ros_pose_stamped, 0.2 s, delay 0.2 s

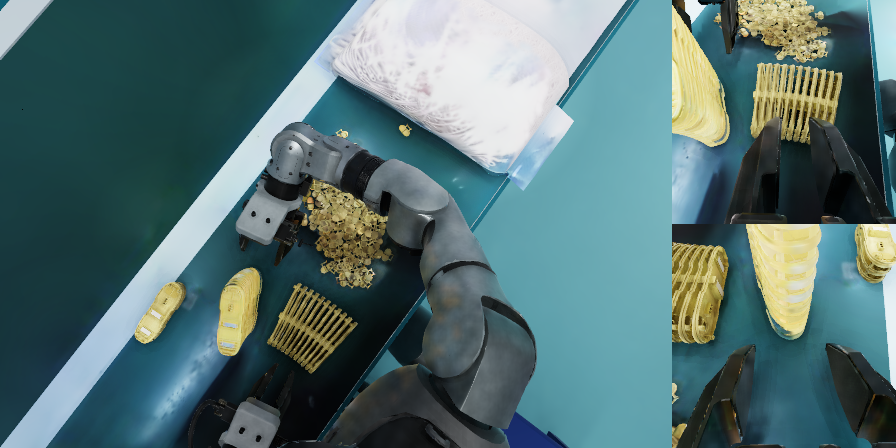R 254 -79 34, -20 79 -58, 97 24 -2, 47. L 120 28 81, 17 -84 -51, -98 -20 0, 17. Camera 136 -108 759, 8 -10 -99, -78 -63 0
right_pose: {position: {x: 0.2543, y: -0.0791, z: 0.0344}, orientation: {x: -0.552, y: -0.698, z: -0.275, w: 0.363}}
right_gripper: {position: 0.0469}
left_pose: {position: {x: 0.1196, y: 0.0282, z: 0.0813}, orientation: {x: 0.674, y: -0.549, z: 0.382, w: 0.312}}
left_gripper: {position: 0.0173}

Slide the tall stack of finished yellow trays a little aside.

right_pose: {position: {x: 0.2545, y: -0.0718, z: 0.0318}, orientation: {x: -0.544, y: -0.705, z: -0.274, w: 0.362}}
right_gripper: {position: 0.0458}
left_pose: {position: {x: 0.1197, y: 0.0284, z: 0.0808}, orientation: {x: 0.675, y: -0.549, z: 0.382, w: 0.312}}
left_gripper: {position: 0.0172}
